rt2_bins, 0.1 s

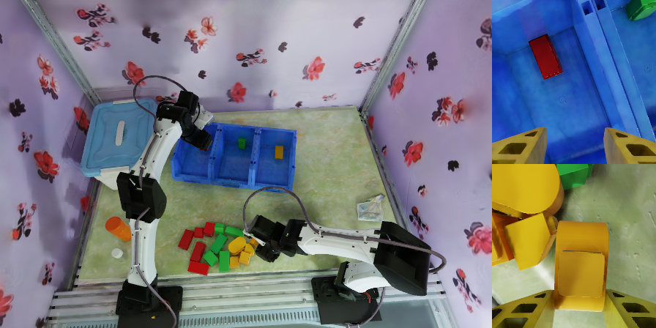R 137 -67 41, 18 24 -95, 82 -58 1, 32. L 505 143 150, 32 -17 -93, -54 -84 -3, 38. Camera -105 -3 953, 53 -2 -85, -6 -100 -2

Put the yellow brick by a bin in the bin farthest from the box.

0 141 130 136 133 129 116 255 107 121 128 127 129 102 152
